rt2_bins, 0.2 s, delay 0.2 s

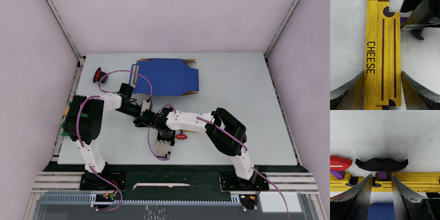R 237 20 21, 11 -4 -99, 15 99 -2, 27. L 293 107 26, -11 -84 -53, -99 13 0, 54. Camera -163 11 941, 49 3 -87, 0 -100 -3

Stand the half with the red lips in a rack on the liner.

0 131 120 132 143 139 106 169 128 128 128 128 128 128 212
